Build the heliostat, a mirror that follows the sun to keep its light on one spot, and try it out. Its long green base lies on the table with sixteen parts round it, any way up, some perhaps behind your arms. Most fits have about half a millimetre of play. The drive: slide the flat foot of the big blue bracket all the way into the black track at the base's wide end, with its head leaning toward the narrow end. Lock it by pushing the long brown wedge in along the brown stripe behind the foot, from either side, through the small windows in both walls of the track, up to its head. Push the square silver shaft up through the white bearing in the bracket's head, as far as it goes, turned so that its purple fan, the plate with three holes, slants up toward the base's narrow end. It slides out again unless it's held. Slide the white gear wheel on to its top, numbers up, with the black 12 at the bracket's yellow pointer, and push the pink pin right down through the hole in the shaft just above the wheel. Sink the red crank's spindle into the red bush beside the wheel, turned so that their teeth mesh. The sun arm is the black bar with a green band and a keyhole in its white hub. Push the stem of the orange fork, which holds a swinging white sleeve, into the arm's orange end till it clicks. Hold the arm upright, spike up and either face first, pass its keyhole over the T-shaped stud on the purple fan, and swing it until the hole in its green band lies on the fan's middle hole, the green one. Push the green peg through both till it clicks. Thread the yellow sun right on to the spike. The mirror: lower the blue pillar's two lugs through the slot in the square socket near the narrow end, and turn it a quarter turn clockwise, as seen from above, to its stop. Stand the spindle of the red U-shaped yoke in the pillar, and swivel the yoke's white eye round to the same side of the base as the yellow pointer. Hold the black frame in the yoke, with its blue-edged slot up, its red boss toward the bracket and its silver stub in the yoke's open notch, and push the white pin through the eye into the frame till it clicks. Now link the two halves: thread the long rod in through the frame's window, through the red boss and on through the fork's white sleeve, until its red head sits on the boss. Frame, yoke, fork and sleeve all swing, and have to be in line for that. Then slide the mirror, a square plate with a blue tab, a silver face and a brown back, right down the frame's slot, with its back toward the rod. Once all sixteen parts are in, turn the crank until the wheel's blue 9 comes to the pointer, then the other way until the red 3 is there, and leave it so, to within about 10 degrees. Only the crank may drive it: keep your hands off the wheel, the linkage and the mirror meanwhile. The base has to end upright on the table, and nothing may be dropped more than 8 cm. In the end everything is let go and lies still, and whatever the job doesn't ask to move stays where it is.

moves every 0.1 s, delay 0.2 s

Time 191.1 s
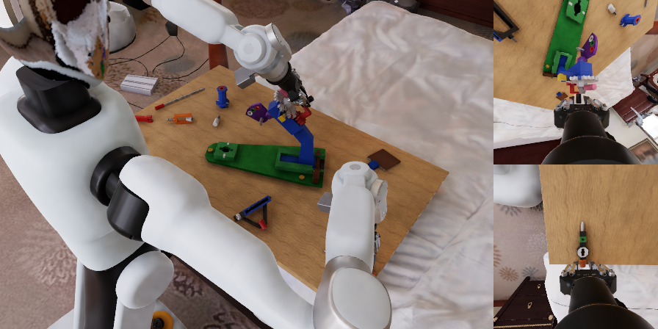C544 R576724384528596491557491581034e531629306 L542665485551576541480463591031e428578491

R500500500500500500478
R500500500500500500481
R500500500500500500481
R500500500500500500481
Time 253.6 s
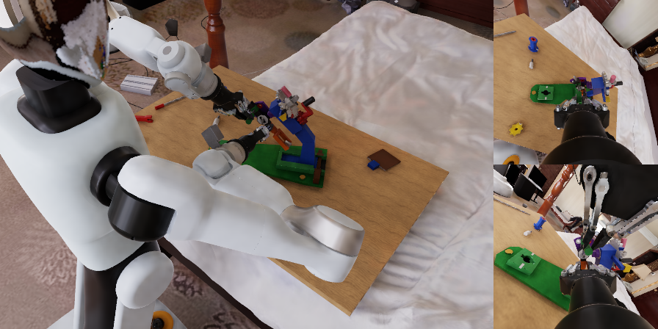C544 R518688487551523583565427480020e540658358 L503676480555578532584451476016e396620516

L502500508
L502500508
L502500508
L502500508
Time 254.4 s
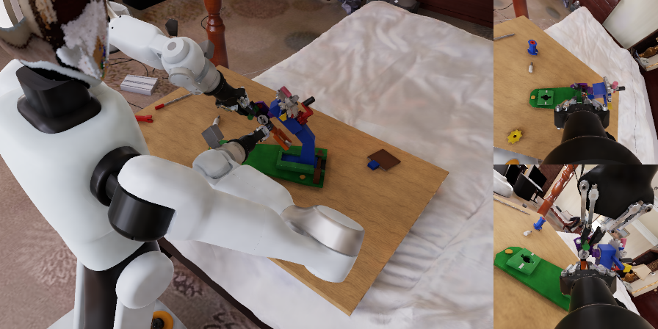C544 R518688487551523583565427480020e540658358 L504676485555578532584451476016e393621516

L503500508
L502500507
L500500500500500500490
hold
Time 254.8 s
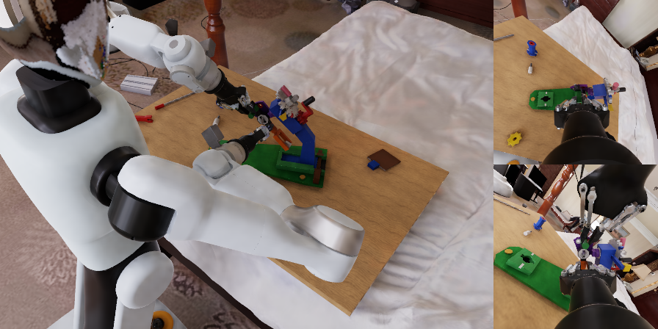C544 R518688487551523583565427480020e540658358 L505676486555578531584451476016e392621516

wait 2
R499501499 L501499503
L501499506
Re506487508 L502499508501499499490
R498501499e507483510 L503498510
L502498509
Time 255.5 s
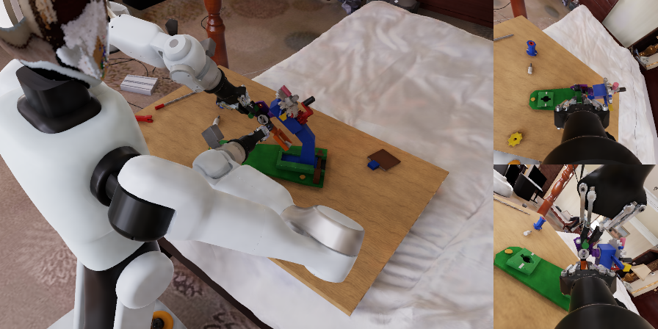C544 R518688487551523583565427479020e540657358 L505676487555578531584451475016e392621516

L502498508
R500500500 L500500500500500500490
hold
hold
hold
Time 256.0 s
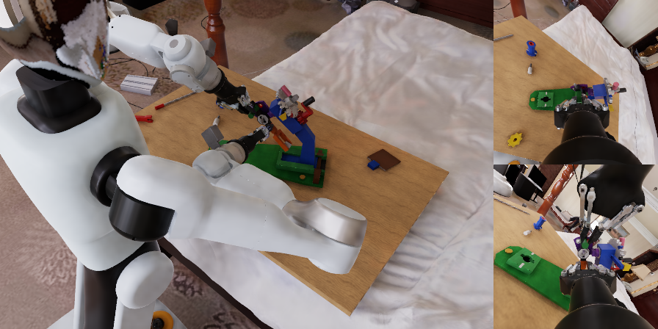C544 R518688487551522583565427480020e541654360 L505676487555578531584451475016e392621516

L500500501500500500516
L500500501500500500516
L500500501500500500513
hold
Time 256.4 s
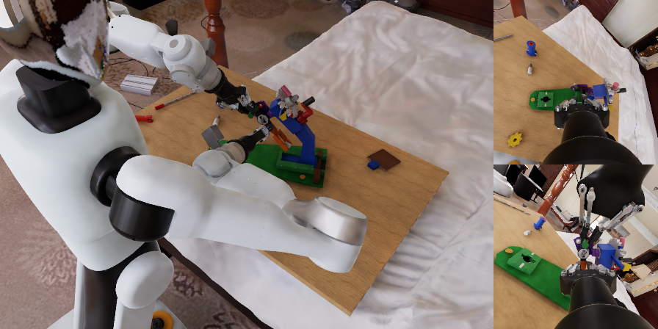C544 R518688487551523583565427480020e541654360 L505676487555578531584451475026e391621516

hold
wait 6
R500500501502498499490
R500500501504496499490
R501501501505495499490
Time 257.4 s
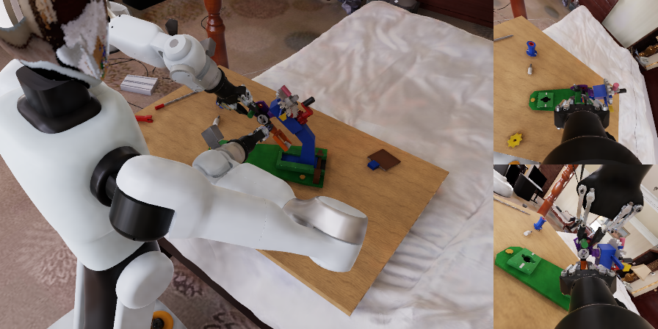C544 R518688487550521584565427479020e542653360 L505676487555578531584451475030e391621516

R501501502505495499490e506483499
R502501502504495498490e506483501
R502501502504495498490
R501501501502497499490
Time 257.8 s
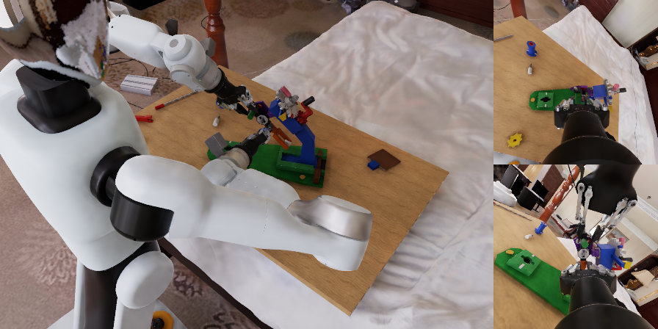C544 R518688488544514588566428479020e543649358 L505676487555578531584451475030e391621516

hold
hold
hold
L494491496500500500521
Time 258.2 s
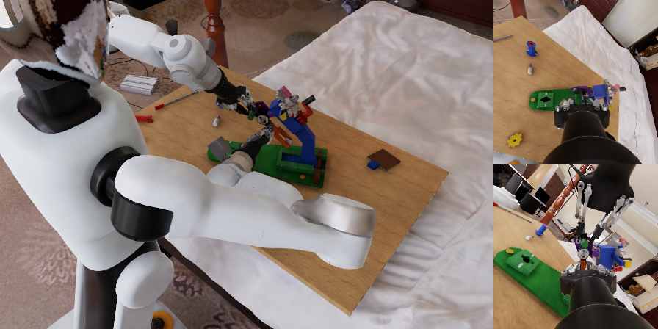C544 R518688488542512590566428479020e544647358 L505676487555578531584451475030e391621516

L488482493500500500521
L485484490504507499514
L483493490508514499500
L482503490509516500500
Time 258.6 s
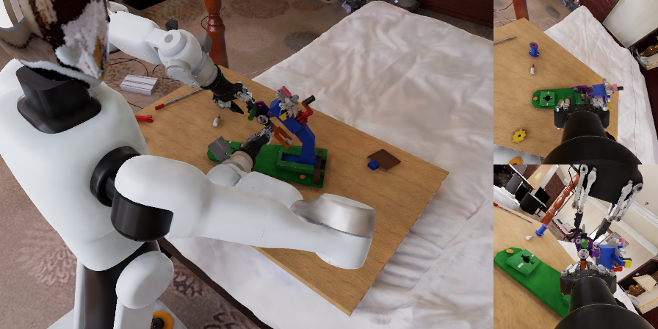C544 R518688488542512590566428479020e544647358 L501672485556577530582451471050e387620516

L484507491508516501500
L485509492508517502500
L485510493508517501500
L485511493507516502500
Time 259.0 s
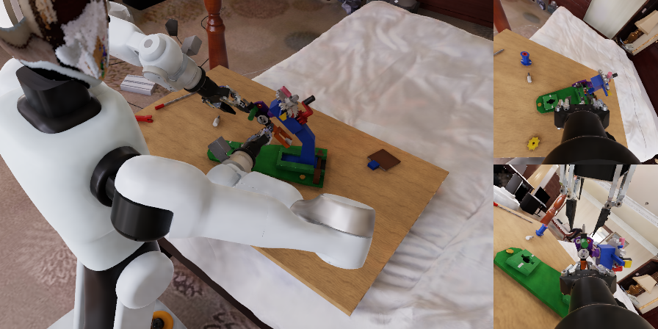C544 R518688488542512590566428479020e544647358 L496673482562574525572457446050e376620516

L484512492507516503500
L485511493507517504500
L484512493506517505500
L485511494506516505500e480506494
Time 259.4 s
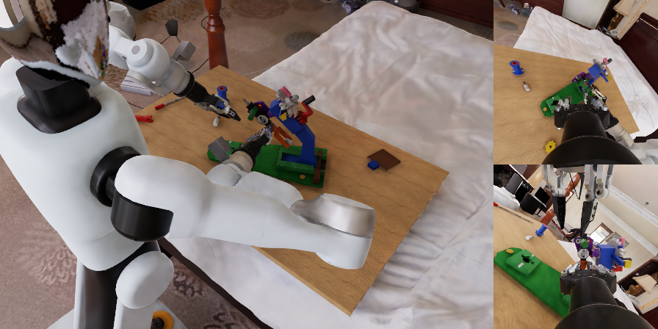C544 R518688488542512590566428479020e544647358 L491677480565574518560465428050e366621514

L485511494506516506500e484506495
L485511492505516507500
L486510494505515507500
L486510495505514509500
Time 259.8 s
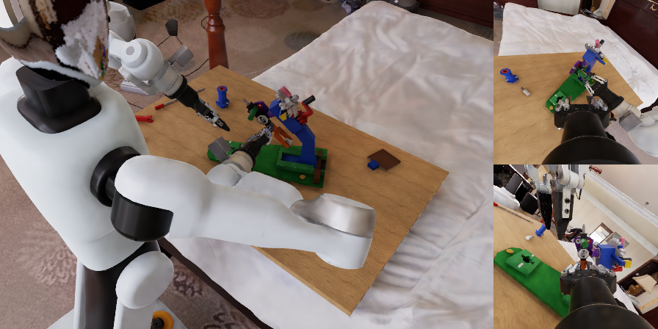C544 R518688488542512590566428479020e544647358 L484682476561579507539478411050e358622512

L485511495504514510500
L485511494504513511500
L484512494504512512500
L483513492504511514500e522442500
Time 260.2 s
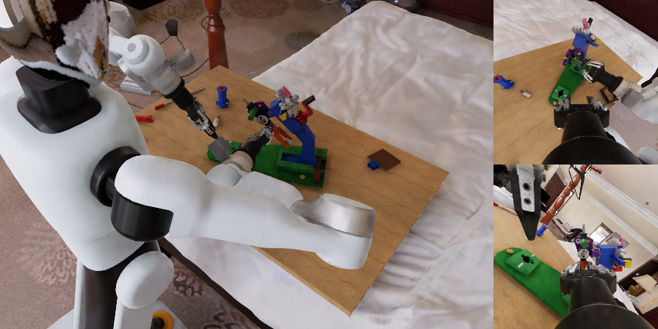C544 R518688488542512590566428479020e544647357 L477687473550587501522488403050e359617512

L480515494504510515500
L476517496504508517500
L472520494503506519500e542430483
L474519495503503517500e543445483
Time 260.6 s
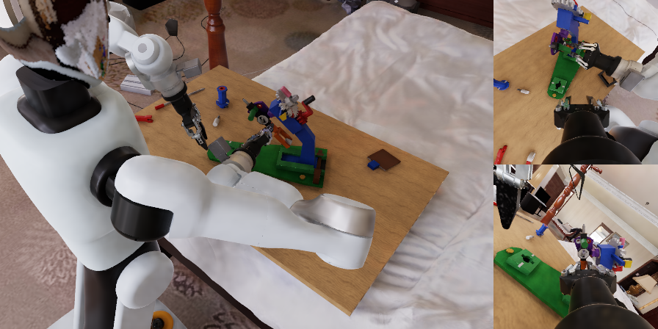C544 R518688488542512590566427479020e544647357 L469693468530595497509494401050e369597510

L477516497502501515500
L481514496501500512500
L488513498502500508500
L492513499501500505500e522483489
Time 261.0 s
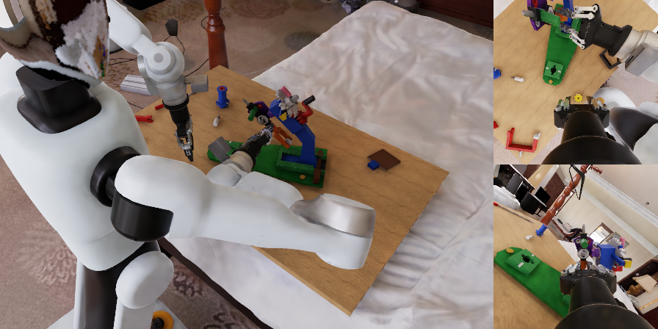C544 R518688488542512590566427479020e544647357 L459700465509600498507497400050e384580505

L495512499500500503500e521480487
L496509503502500502500
L496508501501499502500
L496507500500499502500e516486489
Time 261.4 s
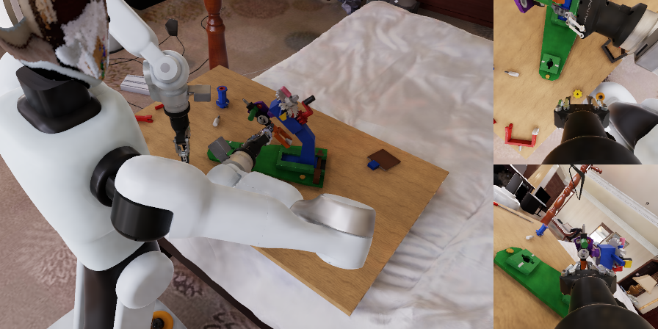C544 R518688488542512590566427479020e544647357 L457705464504600499507498400050e392574501

L496507500501500502500e519482485
L496506503502500502500
L497506501
L499503501e511491491
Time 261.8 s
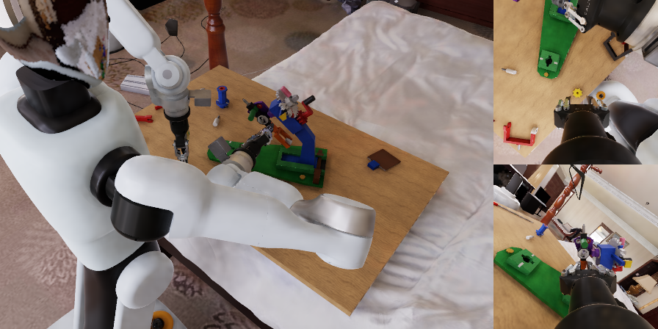C544 R518688488542512590566427479020e544647357 L455707464501600499508499400050e397570498

Le509490491
L500500504
L500501502
hold
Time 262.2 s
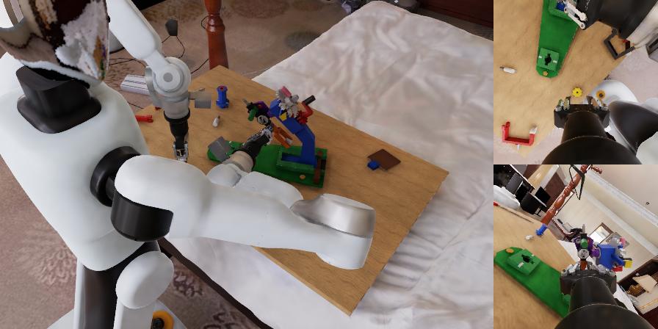C544 R518688488542512590566427479020e544647357 L455708463500600498508498400050e399568496

hold
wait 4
L500512501500500501500
L500523502
L498523501
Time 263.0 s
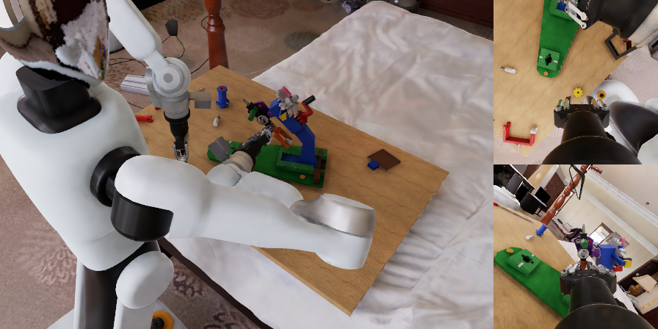C544 R518688488542512590566427479020e544647357 L455710464501600499508499400050e401569496

L498518500e519502496
L499515500e519499494
L498513502
L499511501
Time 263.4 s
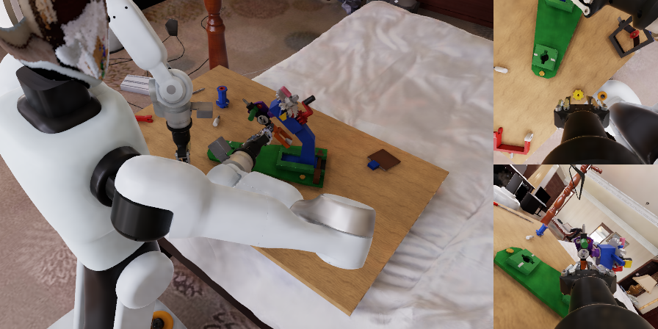C544 R518688488542512590566427479020e544647357 L455718464500600499508499400050e407572497

L499510500
L500508500
L500508500
L500508500
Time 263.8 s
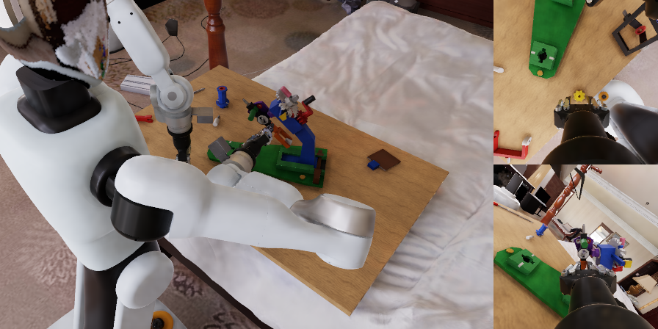C544 R518688488542512590566427479020e544647357 L455721465500600499508499400050e410574497

L499508500
L499505500
hold
hold
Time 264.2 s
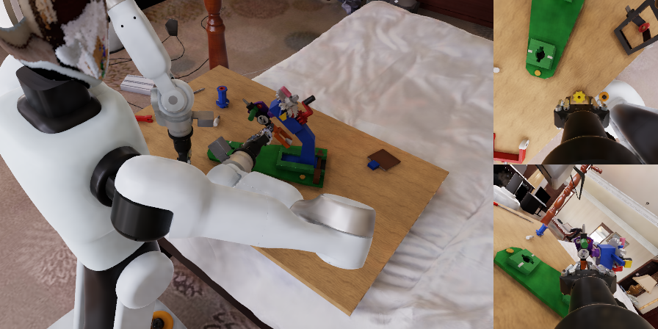C544 R518688488542512590566427479020e544647357 L455724464500600499508499400050e412576498

hold
L500500500500501501460
L500500500500501501460
L500500500500500500461
